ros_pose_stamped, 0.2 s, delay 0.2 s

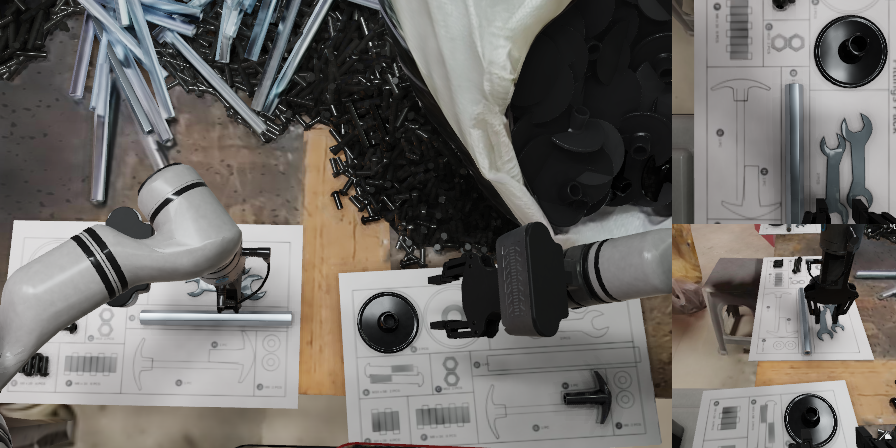R 269 -72 118, -3 61 -79, 100 4 0, 43. L 300 169 37, -1 -1 -100, 100 0 -1, 27. Camera 134 45 1034, 24 0 -97, 2 -100 0
right_pose: {position: {x: 0.2694, y: -0.0718, z: 0.1182}, orientation: {x: -0.654, y: -0.683, z: -0.223, w: 0.235}}
right_gripper: {position: 0.0435}
left_pose: {position: {x: 0.3005, y: 0.1690, z: 0.0373}, orientation: {x: 0.708, y: 0.706, z: -0.006, w: 0.002}}
left_gripper: {position: 0.0266}

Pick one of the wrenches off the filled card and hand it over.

right_pose: {position: {x: 0.2693, y: -0.0718, z: 0.1182}, orientation: {x: -0.654, y: -0.683, z: -0.223, w: 0.235}}
right_gripper: {position: 0.0445}
left_pose: {position: {x: 0.3005, y: 0.1828, z: 0.0325}, orientation: {x: 0.707, y: 0.707, z: -0.006, w: 0.002}}
left_gripper: {position: 0.0189}
